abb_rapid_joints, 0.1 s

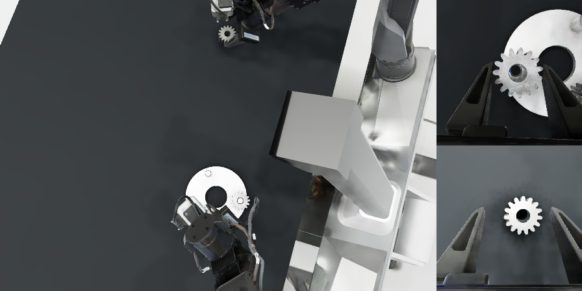R joints 7 81 -35 -17 4 -12, 348 -273 52, 54 19 -82, 34 -94 0, 60. L joints -43 84 -30 -22 19 4, 283 144 59, 49 -30 -82, -52 -85 0, 42. Camera 249 129 905, 5 -16 -99, -96 -29 0
T_ROB_R: MoveAbsJ [7.4,81.4,-34.7,-17.2,4.1,-12.4], vmax, fine, tool0;
T_ROB_R: g_MoveTo 59.9;
T_ROB_L: MoveAbsJ [-43.3,84.0,-29.7,-22.3,18.8,3.5], vmax, fine, tool0;
T_ROB_L: g_MoveTo 42.0;

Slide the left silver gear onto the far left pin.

T_ROB_R: g_MoveTo 59.7;
T_ROB_L: MoveAbsJ [-43.0,84.3,-29.5,-22.2,18.4,3.9], vmax, fine, tool0;
T_ROB_L: g_MoveTo 32.1;
